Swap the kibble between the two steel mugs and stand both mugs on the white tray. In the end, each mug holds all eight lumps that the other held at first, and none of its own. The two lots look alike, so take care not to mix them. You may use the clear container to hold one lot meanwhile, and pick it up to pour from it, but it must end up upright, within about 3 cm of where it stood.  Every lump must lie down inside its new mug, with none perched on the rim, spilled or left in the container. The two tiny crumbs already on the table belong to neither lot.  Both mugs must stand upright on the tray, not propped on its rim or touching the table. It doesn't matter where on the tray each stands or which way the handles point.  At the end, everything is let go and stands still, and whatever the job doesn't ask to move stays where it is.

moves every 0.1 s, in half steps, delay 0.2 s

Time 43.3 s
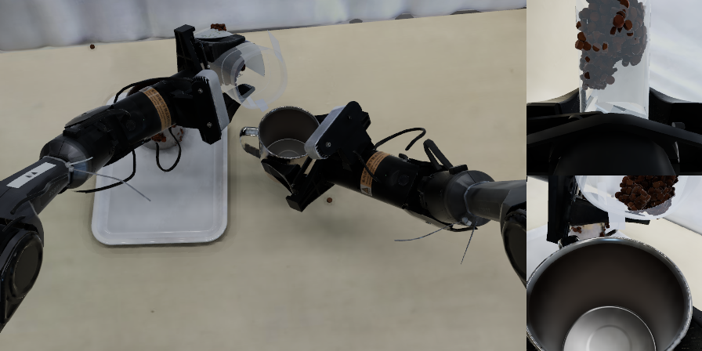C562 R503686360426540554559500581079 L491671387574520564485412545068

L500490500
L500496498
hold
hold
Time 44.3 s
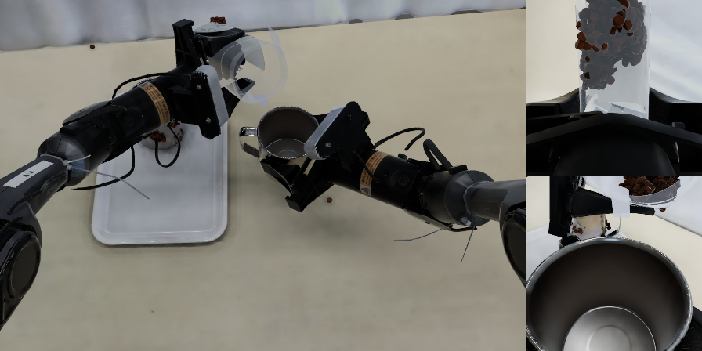C562 R502686360426540554559500581079 L491669387574519564484411543068

R498500498 L507484491532500523490
L511482487536500525490
L515482483540500528490
R500500498 L515482483540500529490
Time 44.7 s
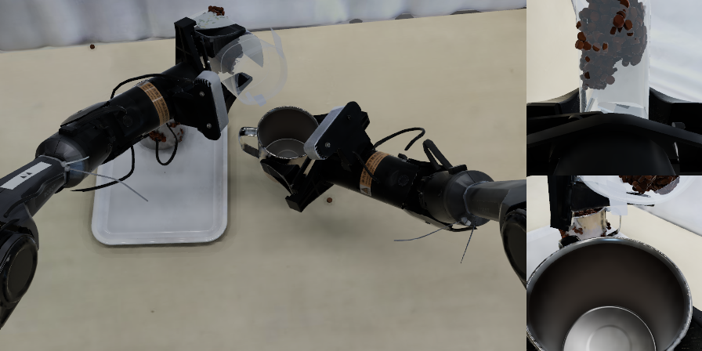C562 R502686360426540554559500581079 L491665386573516566494404529068

L515482483540500529490
L516482481540500529490
L516484481538500527490
L516486481536500525490
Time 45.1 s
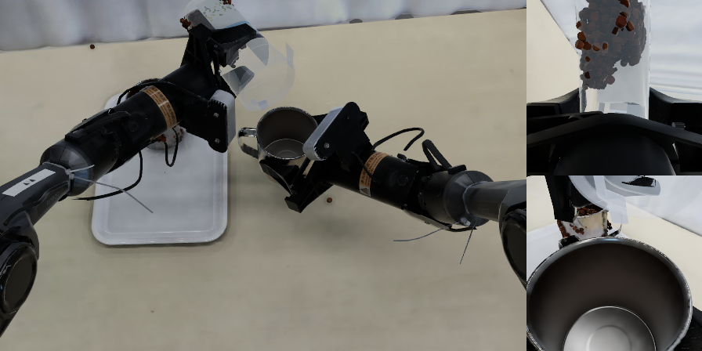C562 R502686360426540554559499581079 L494662384572512569510401507068

L515488483531500519490
L513490485525500514490
L511492489519500510490
L509494489515500509490
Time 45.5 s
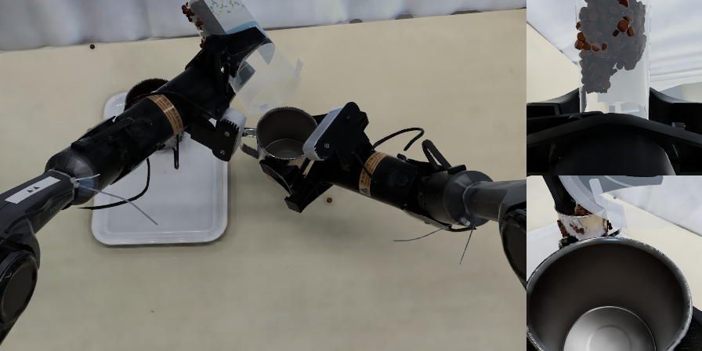C562 R502686360426540554559499581079 L495659381570508570522403489068

L509496489513500509490
L511496489511500507490
L511496489511502507490
L511498489511502507490
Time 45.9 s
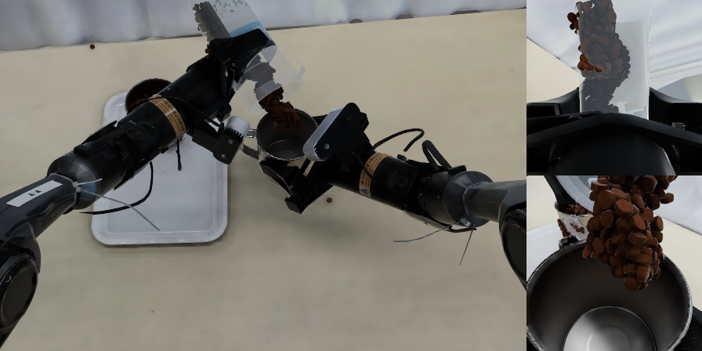C562 R502686360426540554559500581079 L496658380570506571527406481068

L511500489511500507490
L511504489511500507490
L509508487509500509490
R500496502 L509512487507500509490
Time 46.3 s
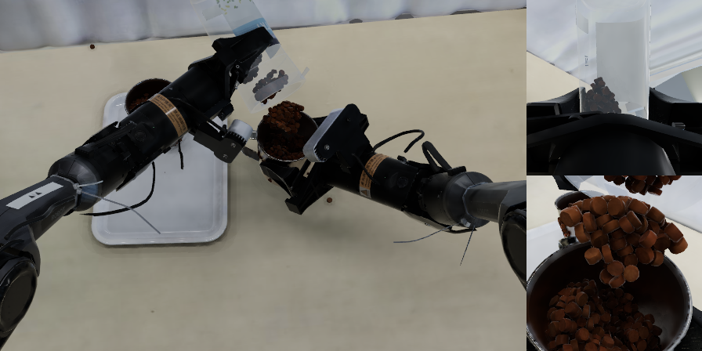C562 R502687360426540554559500581079 L497655379570502571530409473068

R500496502 L509514489509498511490
R500496502 L509516489509498511490
R500496502 L509516485513498513490
R500496502 L510516483515500513490
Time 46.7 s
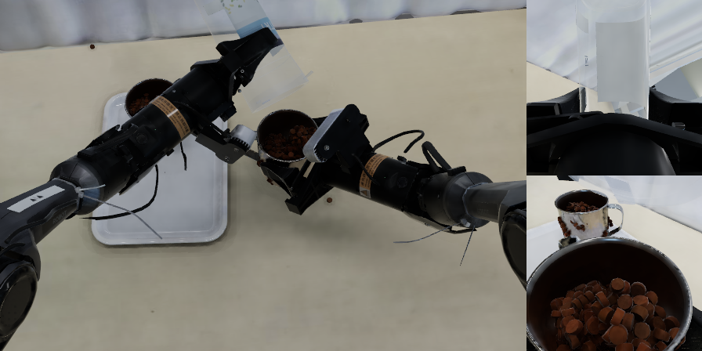C562 R502687360426540554559500581079 L498653378570500571534412466068

R500496502 L512514483517500515490
L513514483517498515490
L512514483515498513490
L511516485513498513490
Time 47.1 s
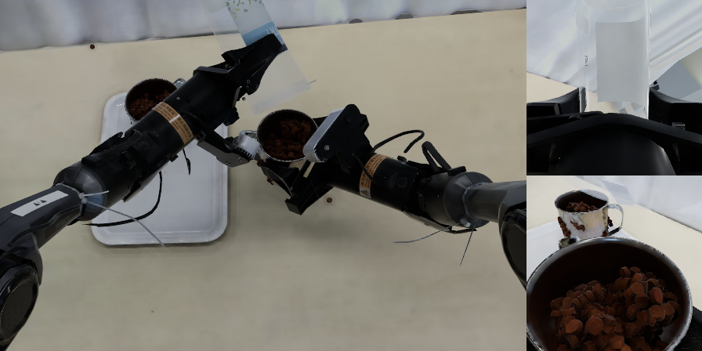C562 R502687360426540554559500581079 L499652376570496571540419457068

L509518489507500509490
L507518493503500506490
L504520494
L504522494
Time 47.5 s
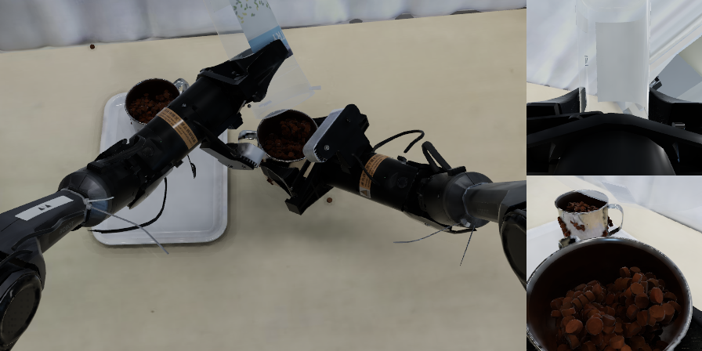C562 R502687360426540554559500581079 L500651375570494571543425450068

L504524494
L504524494
L504520496
L502516498
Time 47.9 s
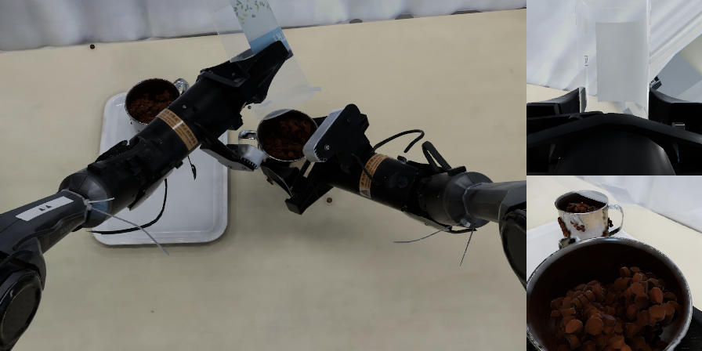C562 R502686360426540554559500581079 L500652374570494571544425450068

L500512500
L500510502
L500508502
L500508502
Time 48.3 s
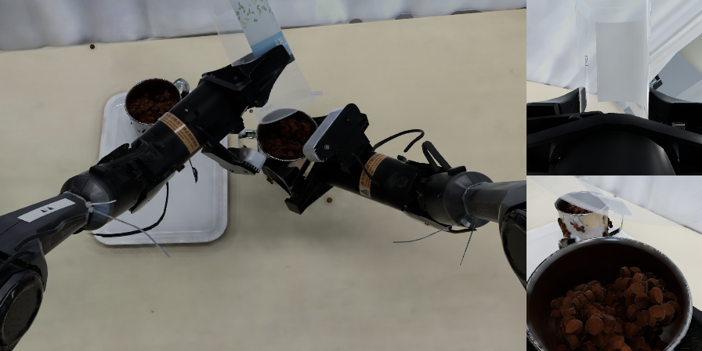C562 R502686360426540554559500581079 L500653374570495571544425451068

L500506502
L500504502
hold
hold
hold
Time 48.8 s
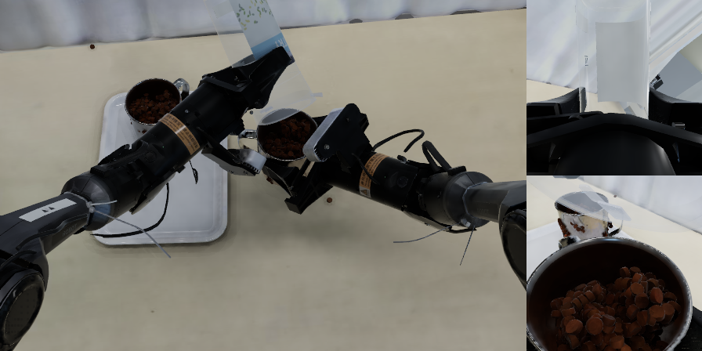C562 R502686360426540554559500581079 L500654374570495571544425451068

hold
R498500498502502502490 L500490500496500498490
R496502498 L500480500494502496490
R489504491502502504490 L500474500483508488490
R481512484500502504490 L500466498478512480490
R476518480497504506490 L498464500470516475490
R474520478497504506490 L492468503468516473490
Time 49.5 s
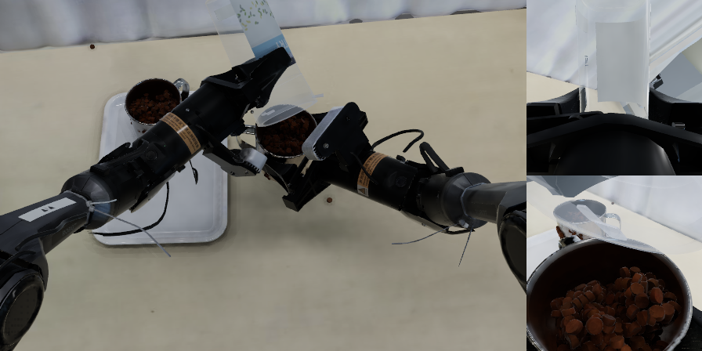C562 R500684360426536556560499580079 L501653373573499568537417459068

R476524480498504504490 L489476507464514473490
R476524480498504504490 L489482507464514473490
R474522480498506502490 L489488509462514473490
R472522480498506502490 L489496509462514475490
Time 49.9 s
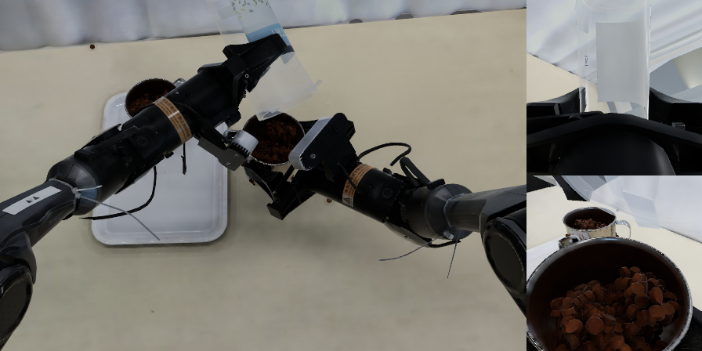C562 R496685358426533558562501579079 L500650374577500564523407472068

R469522481496506502490 L491504509460514474490
R469522483496506502490 L491506509460514474490
R469522483496506500490 L493504509458514474490
R469520485498508500490 L493504509458512474490
